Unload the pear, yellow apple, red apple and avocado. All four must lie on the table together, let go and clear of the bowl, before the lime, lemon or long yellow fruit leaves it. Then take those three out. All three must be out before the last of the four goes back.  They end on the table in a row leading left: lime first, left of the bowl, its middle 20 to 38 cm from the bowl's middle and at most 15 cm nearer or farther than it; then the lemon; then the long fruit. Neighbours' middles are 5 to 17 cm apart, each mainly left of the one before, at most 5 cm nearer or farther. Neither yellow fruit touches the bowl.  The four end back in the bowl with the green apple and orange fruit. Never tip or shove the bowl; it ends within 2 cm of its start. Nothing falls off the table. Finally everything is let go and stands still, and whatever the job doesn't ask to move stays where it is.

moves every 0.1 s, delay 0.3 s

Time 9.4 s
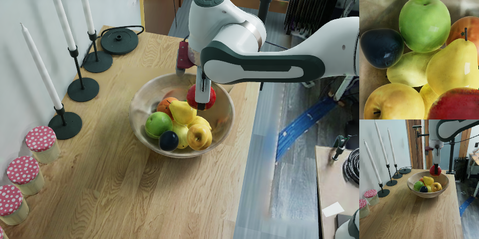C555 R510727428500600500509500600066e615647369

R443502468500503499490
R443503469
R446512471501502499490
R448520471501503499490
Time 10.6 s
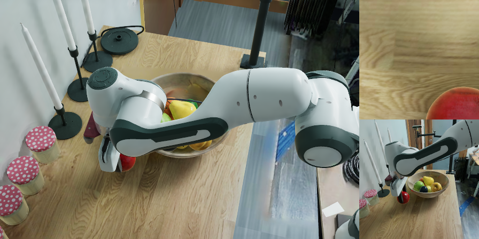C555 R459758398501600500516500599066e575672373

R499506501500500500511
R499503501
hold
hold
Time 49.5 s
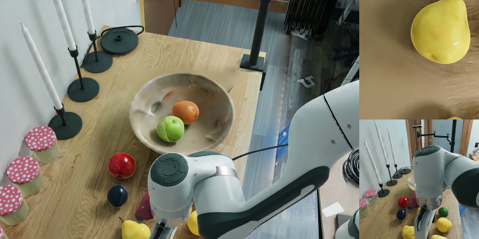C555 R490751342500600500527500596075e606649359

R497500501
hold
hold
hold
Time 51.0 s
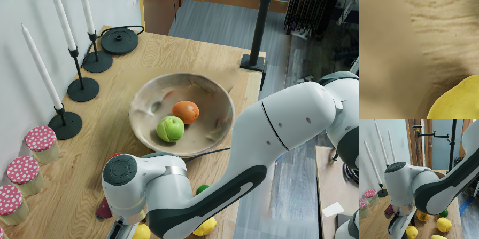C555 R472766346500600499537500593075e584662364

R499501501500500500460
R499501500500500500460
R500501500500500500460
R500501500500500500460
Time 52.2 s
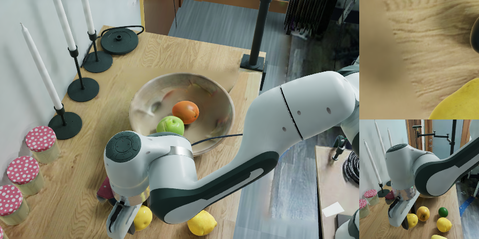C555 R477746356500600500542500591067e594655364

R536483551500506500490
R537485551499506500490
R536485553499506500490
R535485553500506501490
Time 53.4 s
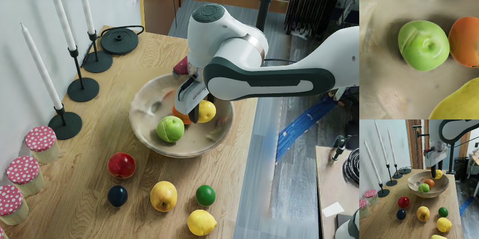C555 R519729423501600499563500577067e622645365

R501497500
R501498499
hold
hold
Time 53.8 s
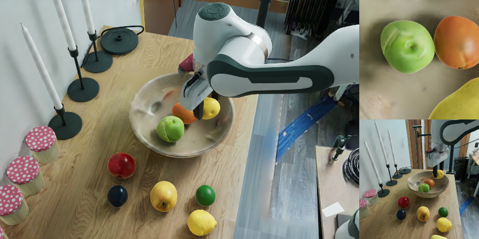C555 R520731424500600499564500577067e622645365

hold
hold
hold
hold
R497514500
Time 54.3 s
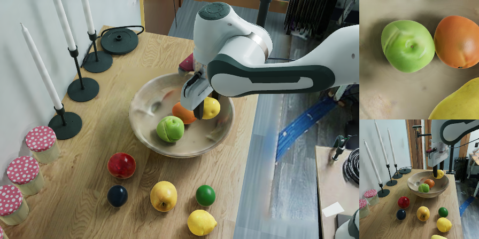C555 R520731424500600499564500577067e622645365

R494528499
R489549498
R487557498
R490548499
R494534500
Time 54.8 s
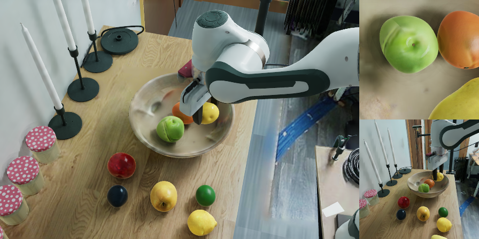C555 R519739424501600499564500577067e620646366

R498518501501501501514
R499516500500500501513
R499509501500500500510
R498502501
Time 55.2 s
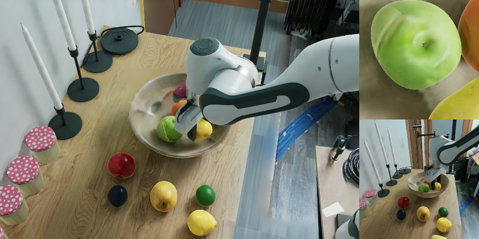C555 R516757423500600499564500577068e613648370

R498498501
hold
hold
hold
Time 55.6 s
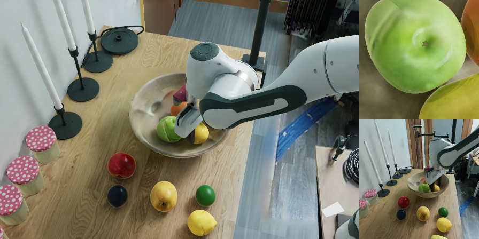C555 R516760423500600499564500577078e613648371

R500487499
R500473499
R495455485500505500500
R490449471500511500500
R481463452500516500500
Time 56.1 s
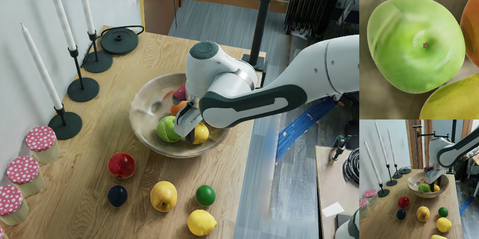C555 R515754423500600500564500577078e614647369

R478479444499520500500
R475497440499522500500
R475501440500523500500
R475504440500523499500
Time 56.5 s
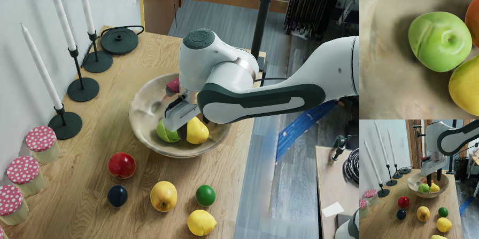C555 R510739408500600500578500563078e618646365

R475507441500523499500
R476510445500520500500
R477513447501517500500
R483516463501512500500
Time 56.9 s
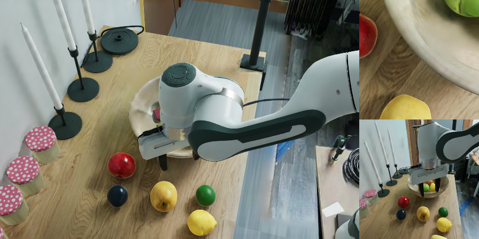C555 R498740379500600499596500528078e613647362

R489518479500507500500
R495511497500503501500
R499503500
R500498499
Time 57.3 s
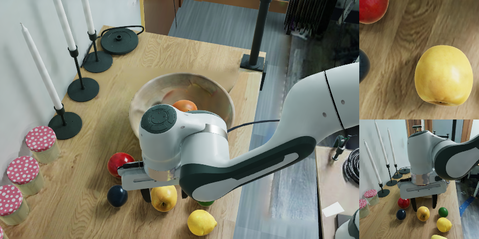C555 R491745362501600500599499511078e607649361

hold
hold
hold
R499511511500501500500
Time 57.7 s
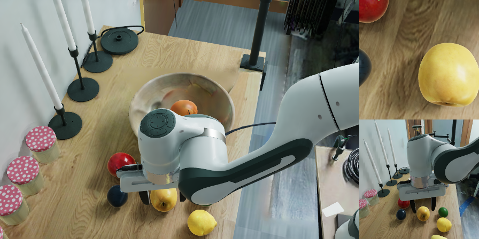C555 R491747362500600500600500509078e606649362

R497521523500503500500
R495530529499503500500
R495530524499502500500
R497527513
R498526507
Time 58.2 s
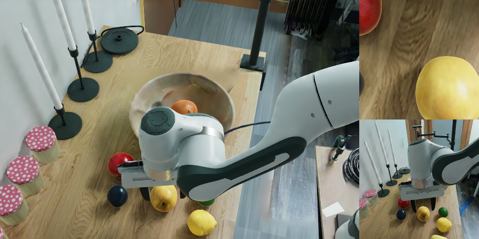C555 R490755370501600499600499506078e603650364

R498521502
R498516502
R499507501501500501460
R499503500501500501460
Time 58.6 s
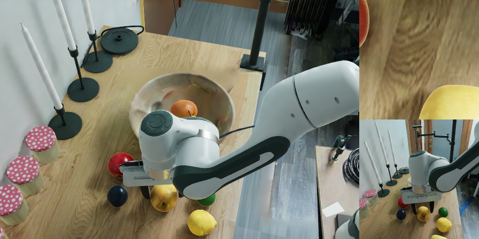C555 R489766373501600499600499505078e599653367

R500501500500500500460
R500501500500500500460
R500501500500500500460
hold
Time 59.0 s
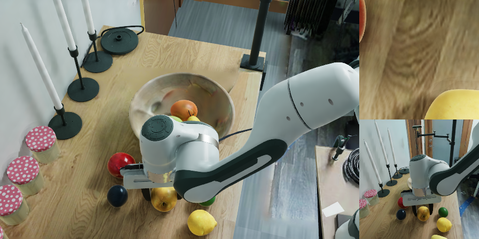C555 R489767373500600500600500505072e598653367

R500488501
R500475501
R503451505500503500490
R506439509499506500490
R511439521499508500490
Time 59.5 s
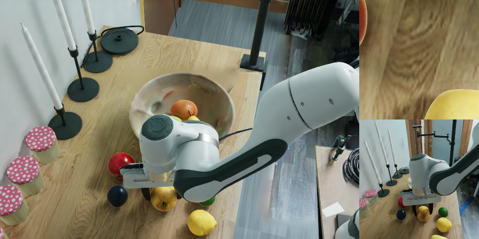C555 R489763374500600500600500505072e600652366

R515446530499510499490
R519462540500510499490
R520470544500508500490
R517484535500505500490
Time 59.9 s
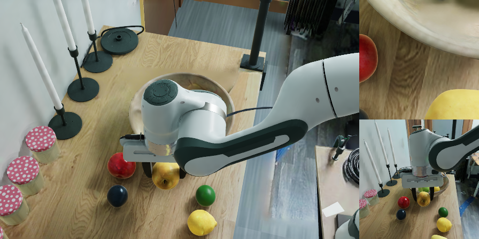C555 R492741380500600500600500495072e608649364

R513491525499503500490
R505497508
R502498502
R500498498
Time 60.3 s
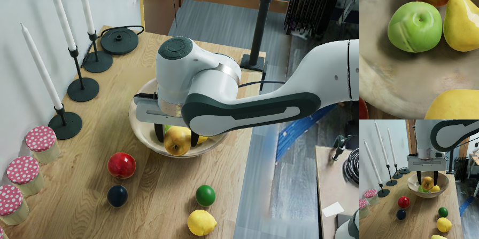C555 R500731398500600500599500483072e614647365

R500498498
hold
hold
hold
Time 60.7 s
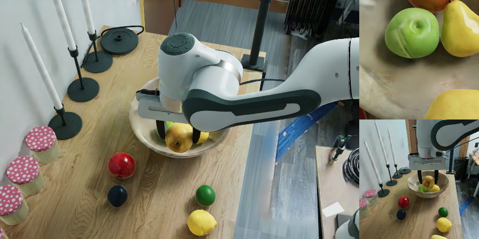C555 R500730399500600499599500483072e614647365

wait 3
R500510509500504500490
R500520517500507500490
R498535527500510500490
R497541529501513500490
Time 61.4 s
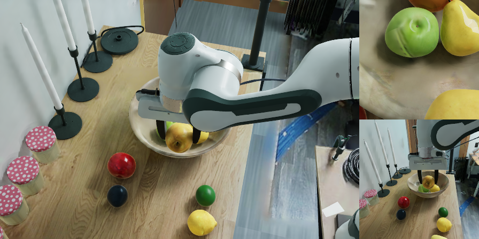C555 R501731399500600499598500480072e613647366

R498536520501508500490
R499527509
R499516501501499501514
R499512501501499501508
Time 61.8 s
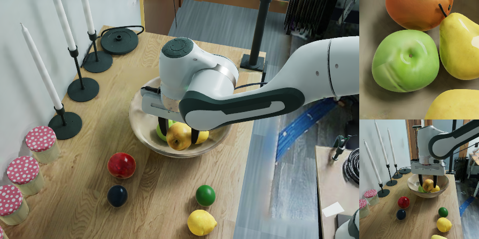C555 R501744409501600499594499467072e610649369

R500507501501500500506
R499503501
hold
hold
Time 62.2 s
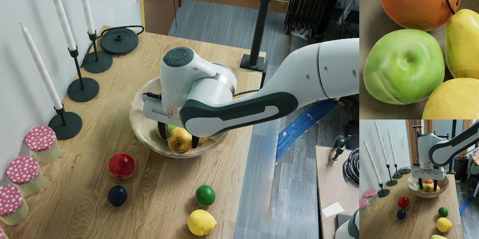C555 R501752410500600499594500466079e607649370

hold
hold
hold
hold
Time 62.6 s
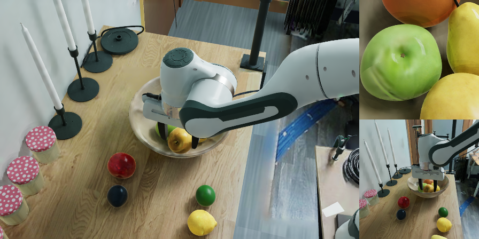C555 R500751410500600500594500466079e607650370

hold
R499486500
R498472499
R488463494499484500500
R478466488499468500500
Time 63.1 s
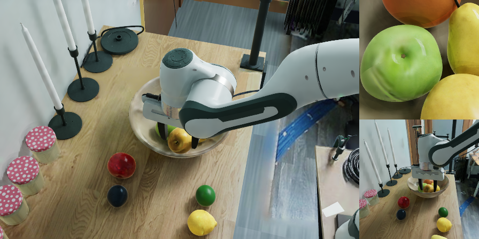C555 R500750410500600500594500466079e607650370

R471480487499462499500
R473489490500460499500
R475493491500460500500
R477493491499459500500
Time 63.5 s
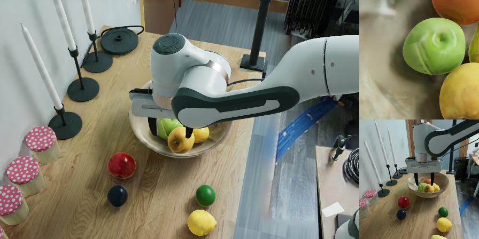C555 R493738407500600500600500498079e606650370

R477494490499459499500
R475496491500459499500
R472498490500459500500
R472498488500459500500
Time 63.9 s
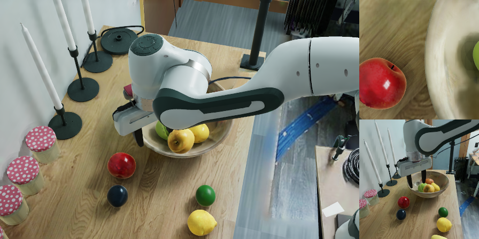C555 R482734402500600500582500558079e598654372

R477507491499467500500
R482514493499475499500
R491511498500487500500
R496501499500497501500
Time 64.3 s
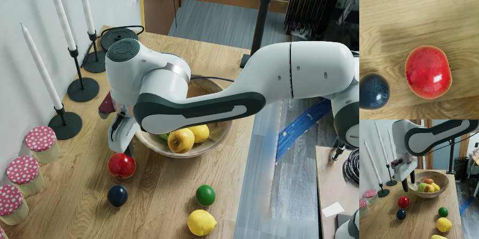C555 R470735397500600500528500596079e589660375

R502495500
R502498499
hold
hold
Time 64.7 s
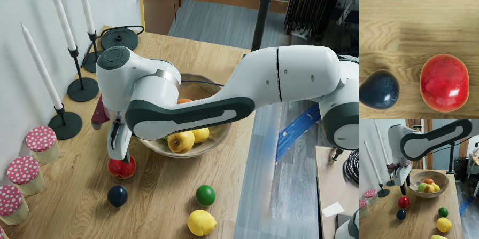C555 R467737397500600500517500599079e586663376

hold
hold
hold
hold
